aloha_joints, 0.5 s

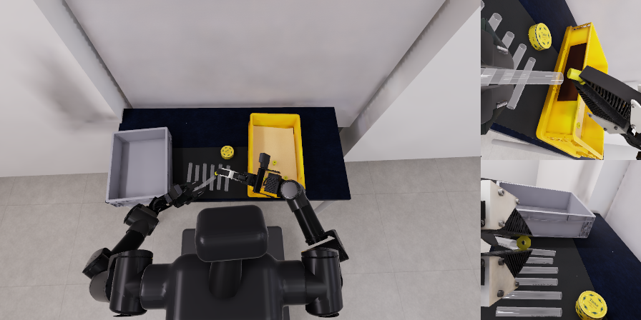R joints -10 -21 21 -92 -88 50 -16, 473 51 184, 40 74 -54, 7 -62 -78, 22. L joints -2 40 -34 -77 16 -17 -28, 424 144 122, 54 -74 -40, -83 -54 -12, 19. Camera 21 -29 1385, 39 -1 -92, -1 -100 1
[-0.027, 0.690, -0.601, -1.342, 0.288, -0.290, -0.488, 0.23, -0.173, -0.361, 0.366, -1.604, -1.527, 0.866, -0.274, 0.26]

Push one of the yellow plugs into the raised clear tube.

[-0.028, 0.690, -0.601, -1.340, 0.287, -0.292, -0.490, 0.08, -0.122, -0.358, 0.365, -1.564, -1.486, 0.797, -0.130, 0.11]
